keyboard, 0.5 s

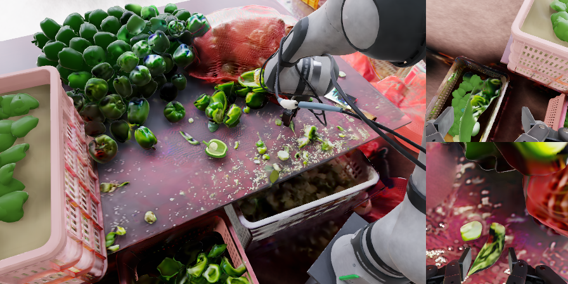R 286 767 637, 0 100 0, 59 0 81, 53. L -465 383 -176, -34 88 34, 73 2 68, 89. Camera 1138, 1 82 57, 100 -1 0

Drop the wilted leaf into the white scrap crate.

R> f5 x1
